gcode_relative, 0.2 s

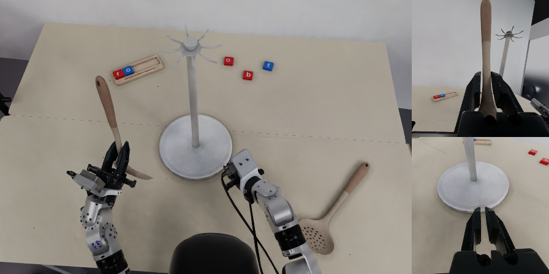R 385 -53 40, 67 55 -50, 63 -78 -1, 8. L 344 187 226, 80 -29 53, -43 -89 17, 18. Camera 3 -2 880, 49 1 -87, 4 -100 1

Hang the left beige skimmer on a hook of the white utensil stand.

T1 G91 G1 X2.1 Y9.6 Z-2.9 A0.2 B-0.4 C2.5 S0.0
T2 G91 G1 X13.1 Y-30.2 Z10.9 A1.1 B-8.2 C-4.7 S0.0
